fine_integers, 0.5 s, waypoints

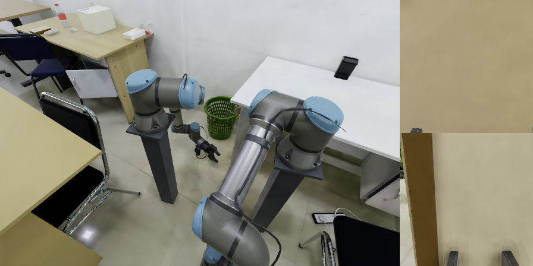R -98 -95 135, 96 -11 -25, -11 -99 0, 39. L 322 35 155, -54 -84 -8, 1 9 -100, 88. Camera -532 -86 1314, 66 21 -72, 30 -95 0
-9791,-9525,13543,24282,-1328,18810,3916,32221,3461,15479,-5329,-19803,18001,8760

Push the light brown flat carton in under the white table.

-1799,-9246,13557,24576,-910,18866,3956,32189,3434,15507,-5166,-19921,17980,8760
